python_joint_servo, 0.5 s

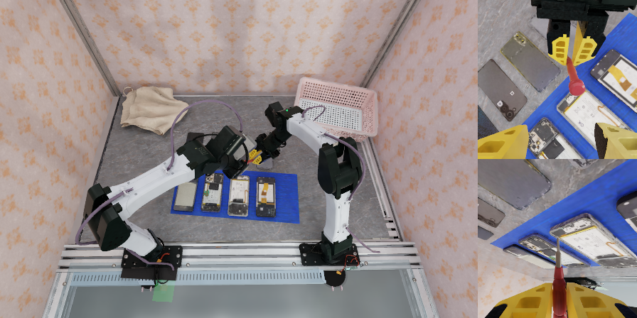R joints 23 118 95 -65 -39 72, 326 -50 102, -23 60 -77, -78 -59 -23, 10. L joints -48 85 78 -46 -9 4, 265 19 206, 48 -35 -80, -75 -65 -16, 47. Camera -166 27 945, 50 -2 -86, -1 -100 2
right.servo_j([0.401, 2.054, 1.666, -1.143, -0.688, 1.261])
right.gripper.move(0.010)
left.servo_j([-0.836, 1.481, 1.355, -0.809, -0.157, 0.067])
left.gripper.move(0.047)

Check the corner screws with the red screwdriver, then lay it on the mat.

right.servo_j([0.434, 2.056, 1.680, -1.091, -0.769, 1.337])
right.gripper.move(0.000)
left.servo_j([-0.839, 1.488, 1.352, -0.811, -0.178, 0.077])
left.gripper.move(0.046)
